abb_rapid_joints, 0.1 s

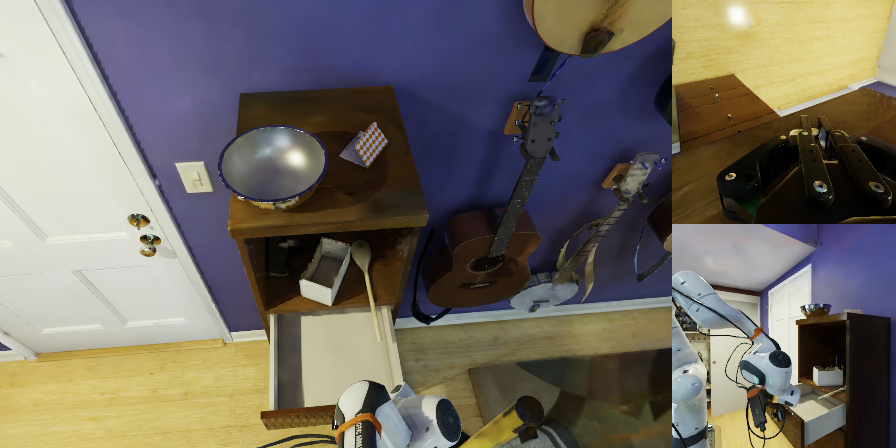R joints 2 -24 -38 -163 24 131 -49, 319 -79 151, 18 53 -83, -4 84 53, 12. Camera 94 -65 1204, 61 -2 -79, -3 -100 0
MoveAbsJ [1.8,-23.8,-37.8,-162.5,24.2,131.3,-48.6], vmax, fine, tool0;
g_MoveTo 12.3;

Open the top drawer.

MoveAbsJ [-1.0,-27.0,-36.5,-161.7,21.2,127.8,-46.2], vmax, fine, tool0;
g_MoveTo 35.3;
